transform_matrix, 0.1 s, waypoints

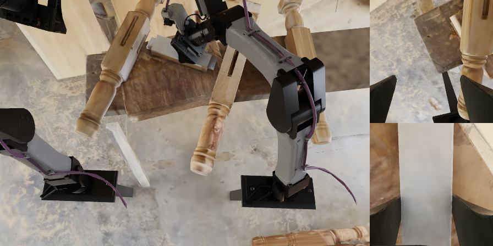R 417 2 131, 19 65 -73, 96 -29 -2, 61. L 365 341 311, 50 -15 -85, -27 -96 1, 87. Camera -44 -12 815, 30 0 -95, 3 -100 1
right matrix: 0.224 0.957 0.185 0.417 0.698 -0.290 0.654 0.002 0.680 -0.017 -0.733 0.131; gripper: 0.061
left matrix: 0.818 -0.275 0.505 0.365 -0.231 -0.961 -0.149 0.341 0.526 0.005 -0.850 0.311; gripper: 0.087

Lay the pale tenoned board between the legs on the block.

right matrix: 0.219 0.960 0.175 0.412 0.706 -0.280 0.651 0.000 0.673 -0.019 -0.739 0.121; gripper: 0.020
left matrix: 0.815 -0.278 0.508 0.365 -0.235 -0.961 -0.149 0.341 0.530 0.003 -0.848 0.311
